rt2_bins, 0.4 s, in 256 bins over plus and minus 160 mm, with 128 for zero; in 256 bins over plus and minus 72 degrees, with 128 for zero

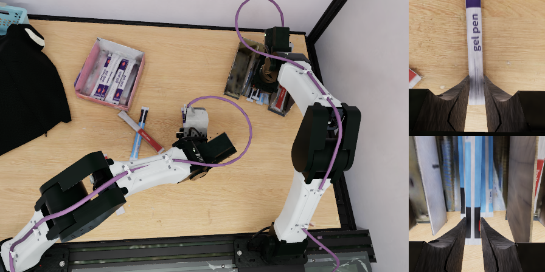R 486 -325 62, 44 -20 -88, -40 -92 1, 17. L 297 -96 18, 69 0 -73, 0 -100 1, 17. Camera 2 0 853, 37 -16 -92, -6 -99 15

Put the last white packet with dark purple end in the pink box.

0 135 125 116 128 128 128 254 140 143 154 128 128 125 249
